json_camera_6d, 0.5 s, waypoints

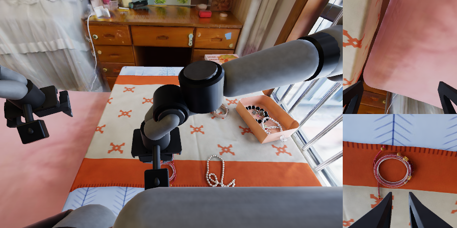R -32 117 393, -1 69 73, -100 5 -6, 20. L -341 12 443, -11 50 86, -90 32 -30, 89. Base. Camera 438, 0 -69 -73
{"right": {"position": [-0.032, 0.117, 0.393], "rotation": [0.076, 0.726, -0.683, -0.997, 0.051, -0.057], "gripper": 0.020}, "left": {"position": [-0.341, 0.012, 0.443], "rotation": [0.423, 0.805, -0.416, -0.900, 0.320, -0.296], "gripper": 0.089}, "base": [0.000, 0.000, 0.000]}

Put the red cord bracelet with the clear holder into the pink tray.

{"right": {"position": [-0.047, 0.122, 0.389], "rotation": [0.090, 0.728, -0.679, -0.996, 0.055, -0.072], "gripper": 0.021}, "left": {"position": [-0.341, 0.012, 0.443], "rotation": [0.422, 0.806, -0.415, -0.900, 0.320, -0.294], "gripper": 0.089}, "base": [0.000, 0.000, 0.001]}
